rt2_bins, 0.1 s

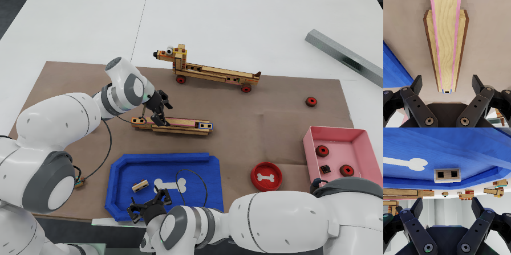R 239 171 83, 71 48 -52, -54 84 4, 87. L 569 110 95, -1 -50 -87, 100 -1 -1, 87. Camera 0 -1 975, 51 1 -86, 6 -100 2

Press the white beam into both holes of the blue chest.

0 128 129 126 128 127 128 0 128 128 128 128 128 128 0
